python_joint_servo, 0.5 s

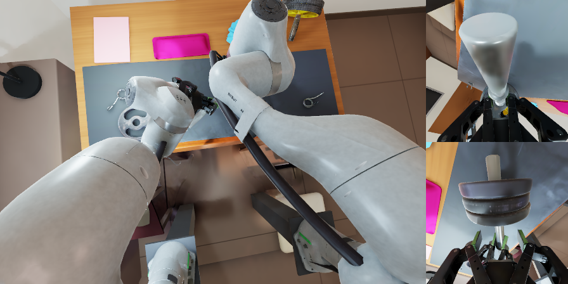R joints 47 41 -28 -87 27 122 67, 637 4 120, -2 7 -100, -84 -54 -2, 83. L joints 5 32 -20 -114 -57 145 -93, 600 57 73, 7 -66 -75, 77 52 -38, 28. Camera 396 136 737, 7 -8 -99, -14 -99 7
right.servo_j([0.819, 0.709, -0.495, -1.527, 0.477, 2.131, 1.174])
right.gripper.move(0.083)
left.servo_j([0.092, 0.561, -0.350, -1.992, -0.999, 2.523, -1.626])
left.gripper.move(0.028)

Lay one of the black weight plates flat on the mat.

right.servo_j([0.695, 0.594, -0.453, -1.518, 0.609, 2.024, 0.976])
left.servo_j([0.085, 0.562, -0.344, -1.985, -0.990, 2.521, -1.630])
left.gripper.move(0.000)
